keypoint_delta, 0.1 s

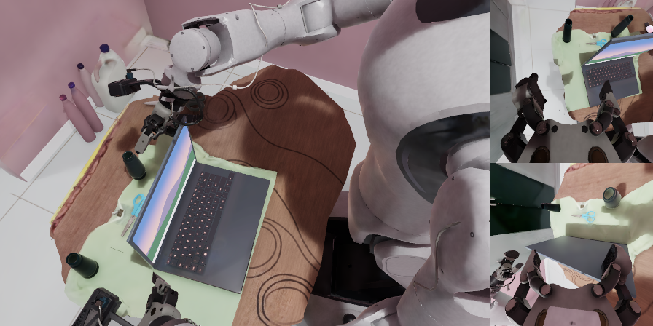R -216 658 440, -51 76 -40, 22 56 80, 120. L -190 656 90, -57 70 43, 46 -16 88, 104. Camera 905, 0 86 51, 100 0 0

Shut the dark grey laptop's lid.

R538503489501502502498498494 L497507499509502498515510515
